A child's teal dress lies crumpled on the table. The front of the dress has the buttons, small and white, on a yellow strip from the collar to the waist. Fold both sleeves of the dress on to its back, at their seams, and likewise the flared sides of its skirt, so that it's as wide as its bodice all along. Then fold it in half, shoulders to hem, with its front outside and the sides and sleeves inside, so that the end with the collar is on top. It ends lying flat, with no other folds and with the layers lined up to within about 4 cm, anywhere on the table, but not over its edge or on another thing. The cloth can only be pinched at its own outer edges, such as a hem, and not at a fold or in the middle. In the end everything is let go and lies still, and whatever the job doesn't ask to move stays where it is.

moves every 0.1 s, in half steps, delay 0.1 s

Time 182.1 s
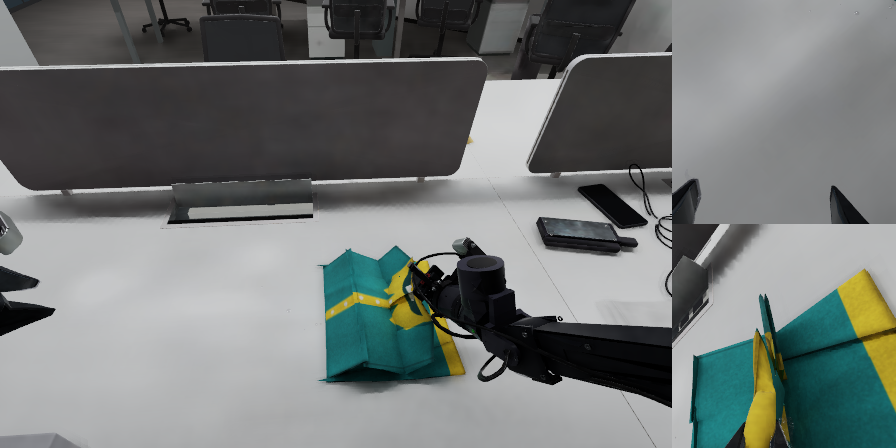C544 R539636354467552579569571483012 L402601321545577546575496434067

R536522507506498504490
R538522507506498504490
R538522507506500502490
R538522507508500503490
R524508506506498502514
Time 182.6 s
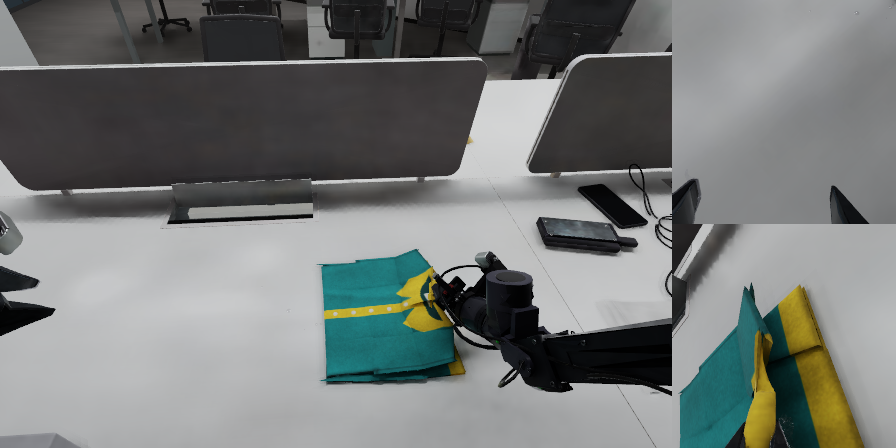C544 R550644355467550580566573482012 L402601321545577546575496434067

R510494507506496500505
R501488508506496500517
R502490506506498500512
R519450508504500498514
R538412507504498498508
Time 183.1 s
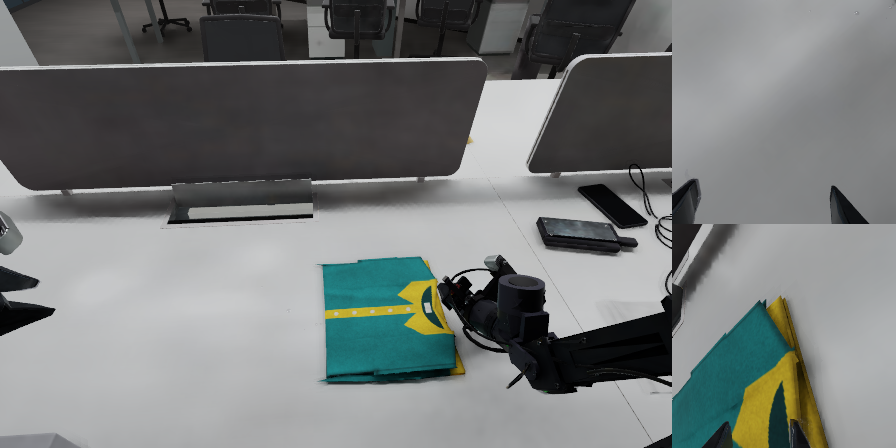C544 R554644355466549581565574483031 L402601321545577546575496434067

R526434504
R504486496
R494510494494496500500
R496500500
R496498502
